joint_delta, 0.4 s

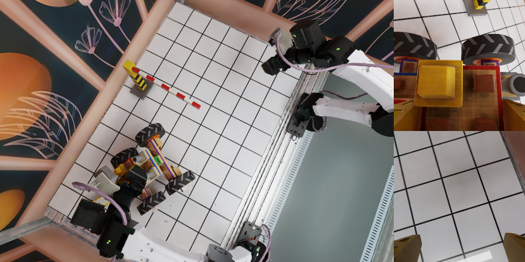R joints -19 54 51 -51 -2 -1, 240 -379 182, 54 -16 -82, -29 -96 -1, 75. L joints 4 121 120 -65 42 11, 490 228 221, 35 -65 -68, -39 -76 52, 63. Camera 302 123 924, 8 -16 -98, -89 -46 0

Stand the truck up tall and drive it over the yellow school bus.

R500500500500500500499 L501498500481564495488
